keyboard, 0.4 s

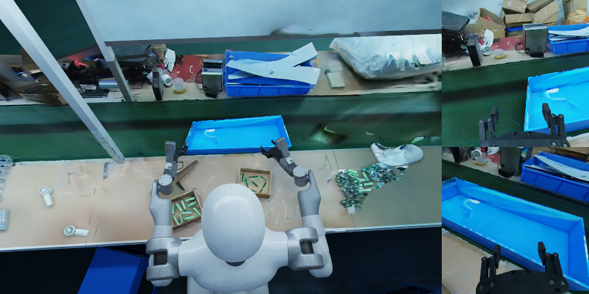R 246 1206 661, -43 37 82, 85 -12 51, 60. L -217 1184 660, 8 25 96, 100 1 -9, 70. Camera 1332, 0 88 48, 100 0 0

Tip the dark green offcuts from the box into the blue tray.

R> d5 f5 s29 k4 q15 l6 x10
